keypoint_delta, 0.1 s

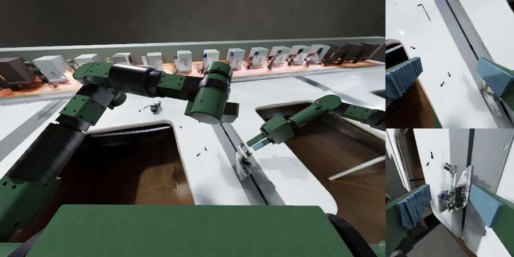R 280 411 288, -67 73 -12, 72 68 14, 59. L 79 319 352, 11 85 51, 98 0 -21, 86. Base. Head 0 46. Camera 1283, 0 72 69, 100 0 0

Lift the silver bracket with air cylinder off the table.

R499501501502503500496497499 L500500500496500501505500499 B500500500 E500499
